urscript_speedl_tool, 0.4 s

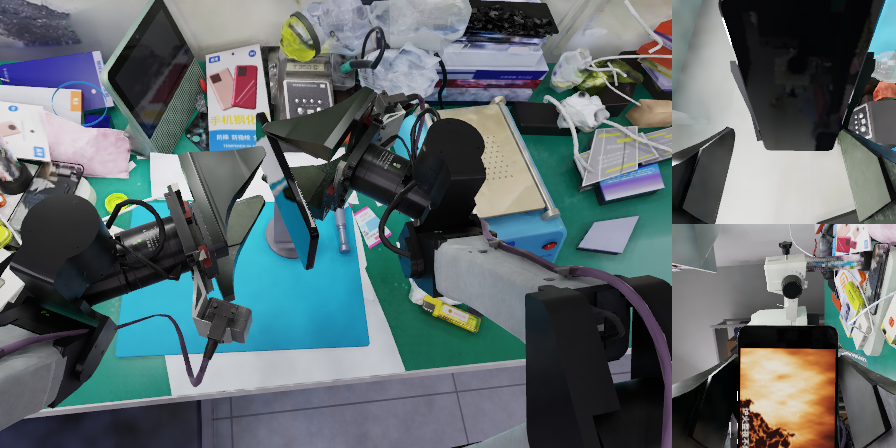R 5 500 362, -89 3 46, 0 100 -6, 78. L -16 487 308, 91 -3 42, 3 100 2, 87. Camera 725, 12 87 48, 99 -14 0

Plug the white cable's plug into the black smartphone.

speedl(in_tool([-0.024, -0.003, -0.031, -0.11, -0.02, -0.78]), a=5) # right
rq_move(147) # right
speedl(in_tool([-0.079, 0.043, -0.084, -0.37, -0.14, -0.41]), a=5) # left
rq_move(45) # left
